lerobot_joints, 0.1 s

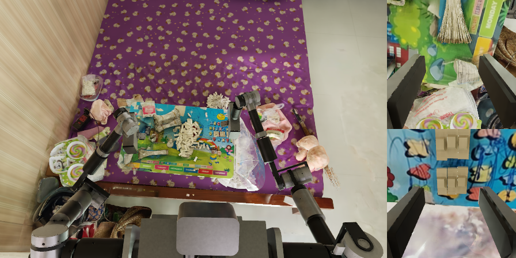R joints 146 -95 -112 -52 16 107 -69, 573 -157 47, -1 -1 -100, 100 -1 -1, 38. L joints -117 -82 128 -113 -28 127 34, 457 286 141, 0 -1 -100, -100 -9 0, 36. Camera 20 29 1293, 41 0 -91, 2 -100 1
{"right_j1.pos": 145.8, "right_j2.pos": -94.5, "right_j3.pos": -111.9, "right_j4.pos": -52.4, "right_j5.pos": 16.0, "right_j6.pos": 106.7, "right_j7.pos": -68.6, "right_grip.pos": 47, "left_j1.pos": -116.8, "left_j2.pos": -82.5, "left_j3.pos": 128.2, "left_j4.pos": -112.8, "left_j5.pos": -27.8, "left_j6.pos": 126.9, "left_j7.pos": 34.1, "left_grip.pos": 44}

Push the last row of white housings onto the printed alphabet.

{"right_j1.pos": 145.7, "right_j2.pos": -94.4, "right_j3.pos": -111.6, "right_j4.pos": -52.7, "right_j5.pos": 16.1, "right_j6.pos": 106.8, "right_j7.pos": -68.3, "right_grip.pos": 45, "left_j1.pos": -116.8, "left_j2.pos": -82.5, "left_j3.pos": 128.2, "left_j4.pos": -112.8, "left_j5.pos": -27.8, "left_j6.pos": 126.9, "left_j7.pos": 34.1, "left_grip.pos": 44}
